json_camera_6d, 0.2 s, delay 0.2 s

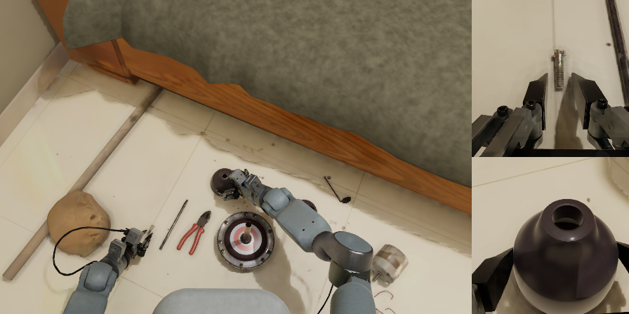R -42 86 1504, -59 -20 78, 65 -70 31, 92. L -310 270 1442, 29 -28 91, 90 40 -17, 23. Camera 1445, 2 -40 -91
{"right": {"position": [-0.042, 0.086, 1.504], "rotation": [-0.481, -0.691, -0.540, 0.647, -0.695, 0.314], "gripper": 0.092}, "left": {"position": [-0.310, 0.270, 1.442], "rotation": [0.320, -0.873, -0.369, 0.901, 0.401, -0.167], "gripper": 0.023}}

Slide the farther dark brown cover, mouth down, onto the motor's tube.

{"right": {"position": [-0.043, 0.081, 1.493], "rotation": [-0.476, -0.694, -0.540, 0.648, -0.692, 0.318], "gripper": 0.051}, "left": {"position": [-0.310, 0.268, 1.432], "rotation": [0.321, -0.872, -0.370, 0.900, 0.402, -0.166], "gripper": 0.023}}
